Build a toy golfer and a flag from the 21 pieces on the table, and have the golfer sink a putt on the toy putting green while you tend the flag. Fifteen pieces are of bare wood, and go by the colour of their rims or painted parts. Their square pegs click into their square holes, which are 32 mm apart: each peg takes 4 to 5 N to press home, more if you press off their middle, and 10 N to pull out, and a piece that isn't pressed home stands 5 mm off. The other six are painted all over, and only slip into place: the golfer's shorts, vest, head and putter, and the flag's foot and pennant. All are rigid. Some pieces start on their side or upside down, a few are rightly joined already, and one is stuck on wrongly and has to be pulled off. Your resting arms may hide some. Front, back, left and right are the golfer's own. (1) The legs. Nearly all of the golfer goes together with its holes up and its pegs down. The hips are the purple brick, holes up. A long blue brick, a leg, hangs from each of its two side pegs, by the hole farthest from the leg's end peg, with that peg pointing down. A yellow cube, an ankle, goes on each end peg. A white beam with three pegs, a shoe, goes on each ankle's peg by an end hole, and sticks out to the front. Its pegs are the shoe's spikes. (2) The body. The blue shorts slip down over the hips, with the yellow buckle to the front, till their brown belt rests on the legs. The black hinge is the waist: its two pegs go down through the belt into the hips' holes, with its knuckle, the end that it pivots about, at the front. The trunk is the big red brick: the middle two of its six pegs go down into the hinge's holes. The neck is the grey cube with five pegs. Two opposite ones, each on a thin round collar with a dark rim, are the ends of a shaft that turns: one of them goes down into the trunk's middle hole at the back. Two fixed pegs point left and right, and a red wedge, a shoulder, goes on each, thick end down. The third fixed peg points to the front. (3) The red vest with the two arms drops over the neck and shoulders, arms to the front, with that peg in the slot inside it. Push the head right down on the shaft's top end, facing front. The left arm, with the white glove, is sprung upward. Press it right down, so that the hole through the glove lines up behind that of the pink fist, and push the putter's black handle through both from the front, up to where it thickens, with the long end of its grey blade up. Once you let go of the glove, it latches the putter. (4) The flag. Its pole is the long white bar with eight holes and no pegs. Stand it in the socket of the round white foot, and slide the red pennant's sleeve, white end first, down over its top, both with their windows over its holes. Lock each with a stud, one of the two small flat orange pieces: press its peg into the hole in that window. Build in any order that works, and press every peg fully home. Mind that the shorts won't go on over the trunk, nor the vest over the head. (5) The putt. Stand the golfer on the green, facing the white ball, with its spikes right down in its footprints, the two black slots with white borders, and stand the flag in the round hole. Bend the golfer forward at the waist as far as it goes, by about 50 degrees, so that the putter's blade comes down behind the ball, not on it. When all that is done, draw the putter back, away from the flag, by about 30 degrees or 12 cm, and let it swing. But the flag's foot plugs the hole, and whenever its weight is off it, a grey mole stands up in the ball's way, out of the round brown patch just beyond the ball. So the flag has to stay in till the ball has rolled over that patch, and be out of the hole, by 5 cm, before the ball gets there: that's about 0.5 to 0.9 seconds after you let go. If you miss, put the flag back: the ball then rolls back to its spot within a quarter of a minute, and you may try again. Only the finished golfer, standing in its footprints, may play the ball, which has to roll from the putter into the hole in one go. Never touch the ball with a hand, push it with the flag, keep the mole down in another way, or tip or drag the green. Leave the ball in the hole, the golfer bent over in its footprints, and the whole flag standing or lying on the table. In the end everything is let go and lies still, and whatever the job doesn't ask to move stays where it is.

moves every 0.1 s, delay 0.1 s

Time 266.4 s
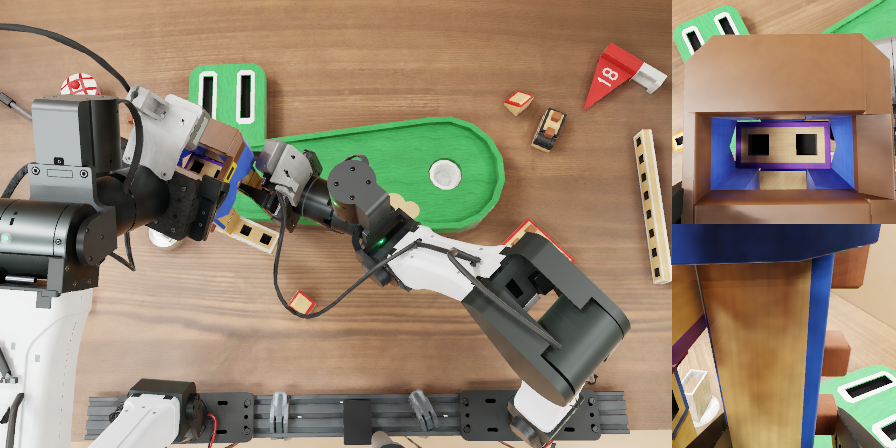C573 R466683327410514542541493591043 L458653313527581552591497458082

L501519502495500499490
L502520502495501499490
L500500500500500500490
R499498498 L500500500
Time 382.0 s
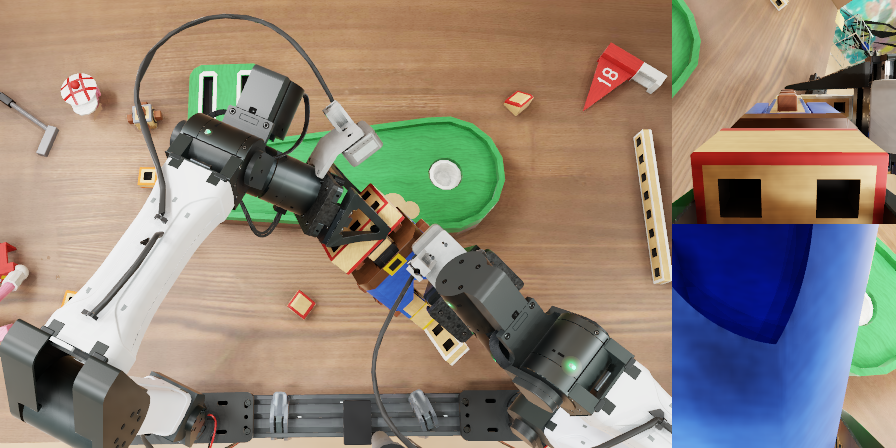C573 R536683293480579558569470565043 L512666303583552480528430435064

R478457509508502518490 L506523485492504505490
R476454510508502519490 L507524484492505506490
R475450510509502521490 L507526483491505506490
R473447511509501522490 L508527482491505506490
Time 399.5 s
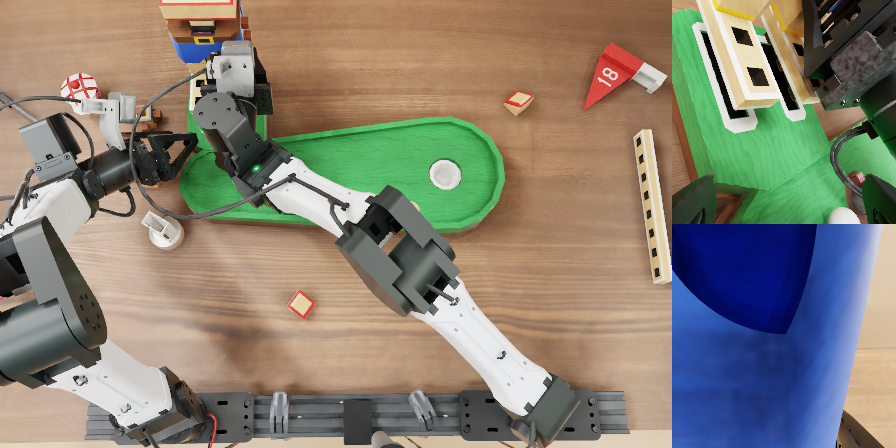C573 R461696381496513599600504503043 L440702349567541562570437466072

R501511499
R500511499
R501511499
R501511499
R501510499
R500510499
R501506499500499499490
R501502499501500499490
R501502498
R502505497500500496490
R502505497500500496490
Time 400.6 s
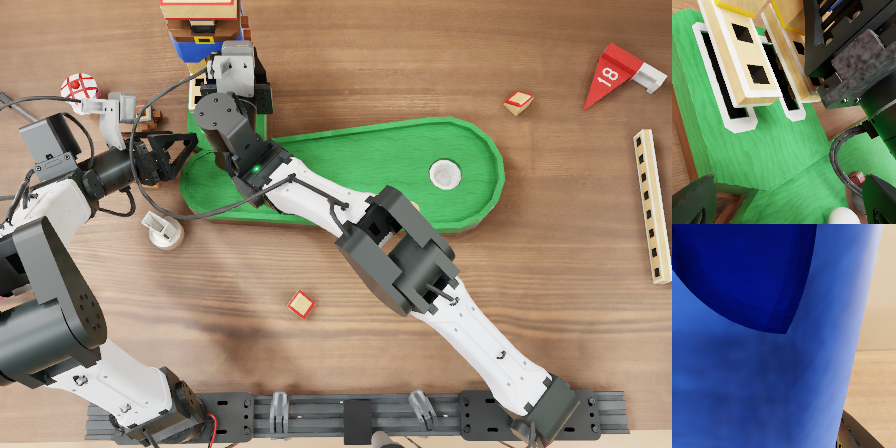C573 R461695382496511599600505503043 L440702349567541562570437466072

R502507497499500496490
R502507497499500496490
R502506497499500497490
R502506497
R502505498
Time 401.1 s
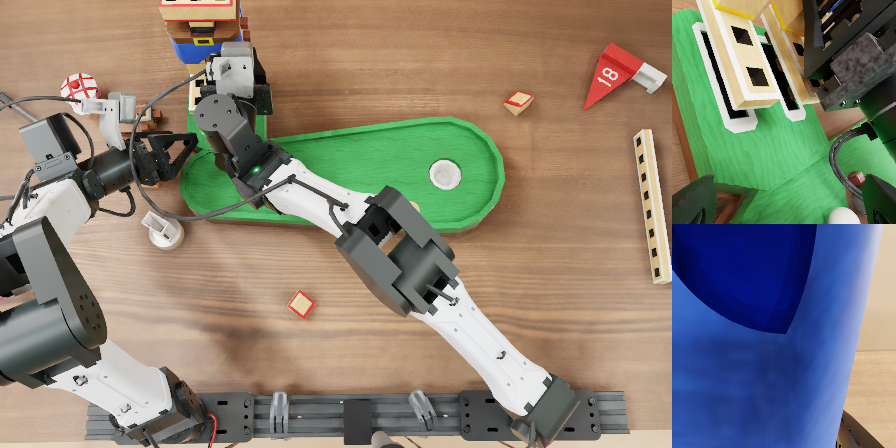C573 R461695381496511599600504504043 L440702349567541562570437466072

R502504498
R502504498
R502504498
R502504498
R502503498
hold
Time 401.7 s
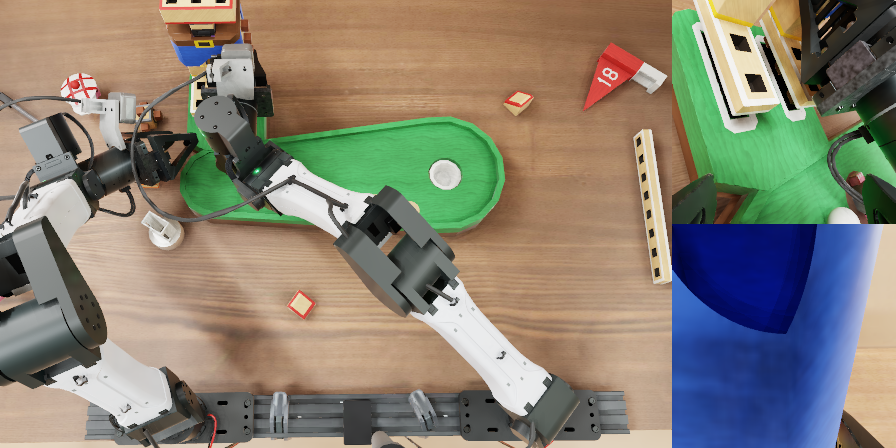C573 R461697381496512599600503503043 L440702349567541562570437466072

R500498500
R500496500
R500496500
R500496500
R500496500
R500496500
R500496500
R500496500
R500497500
R500497500
R500497500
R500497500
R500497500
R500497500
R500497500
R500497500
R500497500
R500497500
R500498500
R499498501501499501490
R498499501501499502490
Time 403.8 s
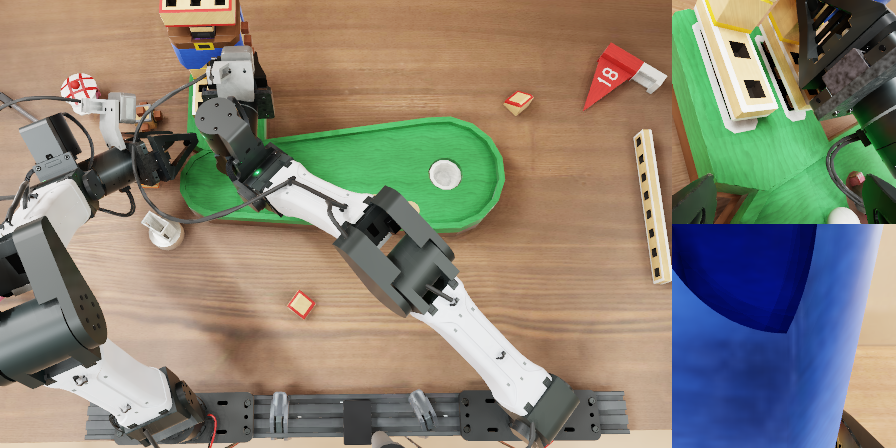C573 R461697381496512599600502503043 L440702349567541562570437466072

R501500502500500501490
R504502503500501500490
R505502502500501499490
R506503502499502498490
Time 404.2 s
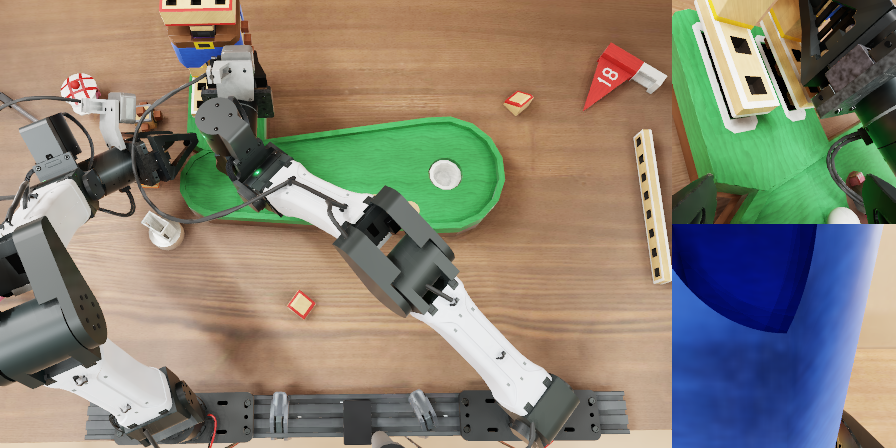C573 R461696381496511599600503503043 L440702349567541562570437466072

R505504501
R503503500
R500503499499499499490
R497503498
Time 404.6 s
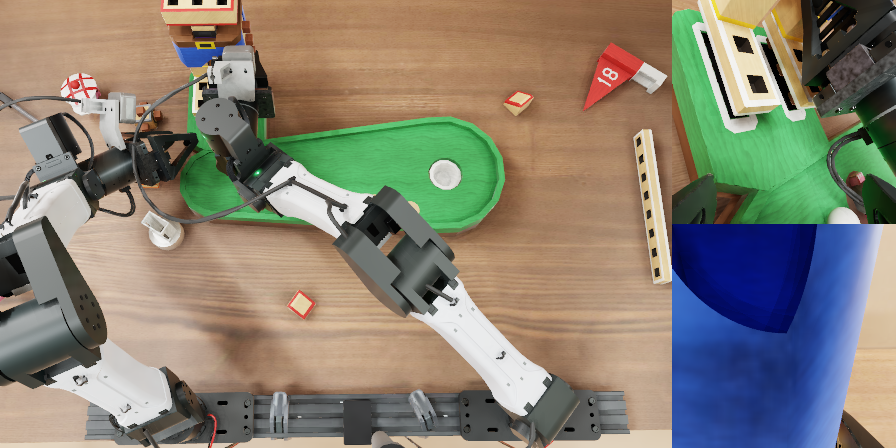C573 R462696381498511599600502502043 L440702349567541562570437466072

R495503498499497500490
R493501498499496501490
R493501499499497501490
R493500500499497502490
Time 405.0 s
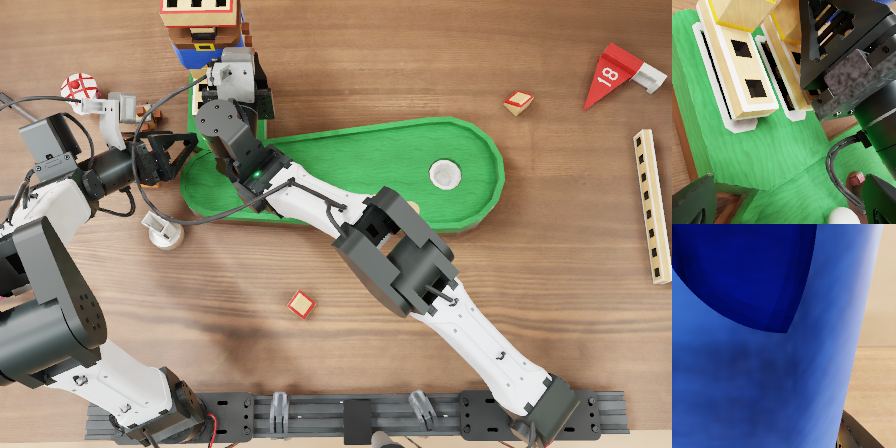C573 R461697380497511599600502503043 L440702349567541562570437466072

R496500502
R499499504500499501490
R500500503
R501501502
R501502503
R501502503
R501503502
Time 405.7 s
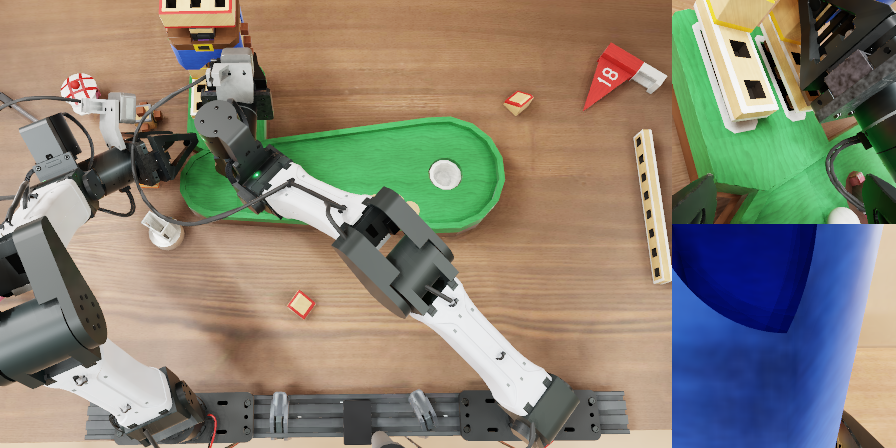C573 R461697380497511599600503503043 L440702349567541562570437466072

R501503502
R501503502
R501503502
R501503502
R501502502
R500502502
hold
